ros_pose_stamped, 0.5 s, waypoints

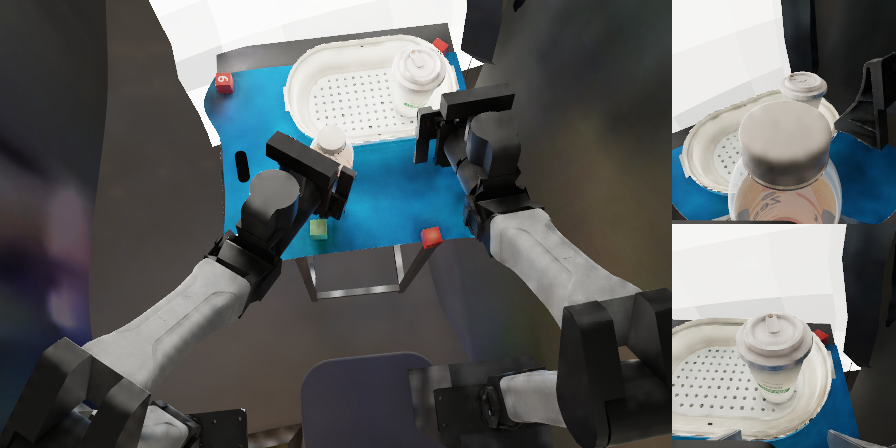R 442 -208 100, 92 10 -39, 10 -100 -2, 74. L 378 -20 122, 78 -55 -30, -59 -81 -1, 59. Camera 66 -7 819, 30 -2 -95, -10 -100 -1
right_pose: {position: {x: 0.4421, y: -0.2085, z: 0.0995}, orientation: {x: -0.832, y: -0.033, z: -0.553, w: 0.036}}
right_gripper: {position: 0.0740}
left_pose: {position: {x: 0.3777, y: -0.0203, z: 0.1220}, orientation: {x: 0.766, y: -0.252, z: 0.564, w: 0.177}}
left_gripper: {position: 0.0595}

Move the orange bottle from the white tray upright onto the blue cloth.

right_pose: {position: {x: 0.4472, y: -0.2048, z: 0.1010}, orientation: {x: -0.826, y: -0.037, z: -0.561, w: 0.039}}
left_pose: {position: {x: 0.3719, y: -0.0173, z: 0.0693}, orientation: {x: 0.774, y: -0.258, z: 0.551, w: 0.174}}
left_gripper: {position: 0.0497}
